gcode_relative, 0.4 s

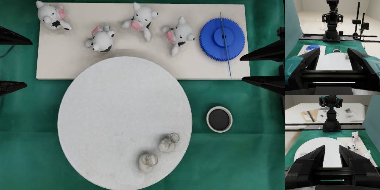R -1 -175 280, -1 100 -8, 100 1 -3, 27. L -4 177 308, 0 -100 3, -100 1 6, 56. Camera -126 8 677, 20 -3 -98, 1 -100 3

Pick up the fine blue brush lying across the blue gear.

T1 G91 G1 X13.8 Y-7.6 Z-29.3 A-10.3 B11.0 C-6.8 S25.2
